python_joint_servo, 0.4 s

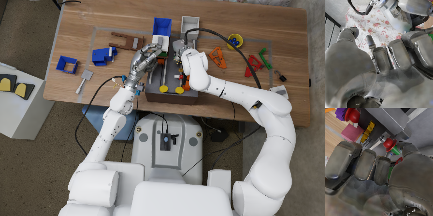R joints 1 -32 -79 -113 -42 -61 57, 549 13 122, -8 -4 -100, -99 12 8, 12, tips -56 -151 233, -55 -171 234, -29 -143 139, -8 -144 134, 11 -149 126. L joints 76 24 9 -122 -43 0 1, 494 85 304, 24 -87 43, 87 0 -49, 19, tips -62 152 219, -61 180 220, -33 153 124, -12 156 120, 8 161 112. Camera 107 43 1037, 20 2 -98, 8 -100 0
right.servo_j([0.022, -0.560, -1.383, -1.978, -0.729, -1.063, 0.988])
right.gripper.move(0.012)
right.move_thumb(-0.056, -0.151, 0.233)
right.move_index(-0.055, -0.171, 0.234)
right.move_middle(-0.029, -0.143, 0.139)
right.move_ring(-0.008, -0.144, 0.134)
right.move_little(0.011, -0.149, 0.126)
left.servo_j([1.319, 0.425, 0.160, -2.126, -0.746, 0.006, 0.025])
left.gripper.move(0.019)
left.move_thumb(-0.062, 0.152, 0.219)
left.move_index(-0.061, 0.180, 0.220)
left.move_middle(-0.033, 0.153, 0.124)
left.move_ring(-0.012, 0.156, 0.120)
left.move_little(0.008, 0.161, 0.112)

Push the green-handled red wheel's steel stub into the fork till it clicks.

right.servo_j([0.011, -0.589, -1.365, -1.999, -0.713, -1.041, 0.974])
right.gripper.move(0.000)
right.move_thumb(-0.057, -0.150, 0.233)
left.gripper.move(0.022)
left.move_index(-0.061, 0.179, 0.220)
